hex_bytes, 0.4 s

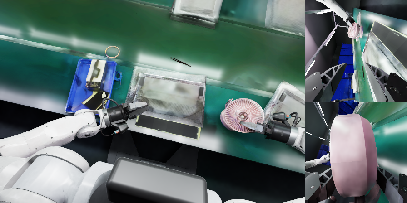R 401 706 144, -85 36 39, 47 85 24, 65. L -33 669 216, 94 16 31, -13 99 -11, 48. Camera 808, 0 94 34, 100 0 0

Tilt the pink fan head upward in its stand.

7FF7FB807800800800B22800800800800800800663
